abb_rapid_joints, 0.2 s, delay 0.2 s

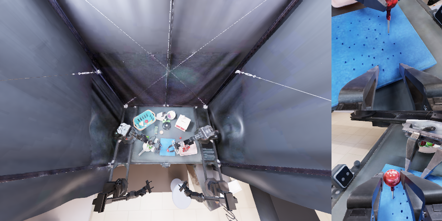R joints 22 16 47 2 -51 0, -182 -14 90, -34 91 -23, 94 35 -3, 22. L joints -20 12 52 -1 -30 1, -149 63 32, -28 -77 -57, -94 35 -1, 32. Camera -252 44 1246, 44 -3 -90, 0 -100 3
T_ROB_R: MoveAbsJ [21.7,16.5,47.0,2.3,-51.4,0.4], vmax, fine, tool0;
T_ROB_R: g_MoveTo 22.2;
T_ROB_L: MoveAbsJ [-20.2,12.2,51.9,-0.9,-29.9,0.9], vmax, fine, tool0;
T_ROB_L: g_MoveTo 31.7;

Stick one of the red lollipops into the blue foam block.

T_ROB_R: MoveAbsJ [21.4,18.6,46.9,1.9,-53.5,1.0], vmax, fine, tool0;
T_ROB_R: g_MoveTo 7.3;
T_ROB_L: MoveAbsJ [-20.1,12.4,51.6,-1.1,-28.8,0.6], vmax, fine, tool0;
T_ROB_L: g_MoveTo 31.3;
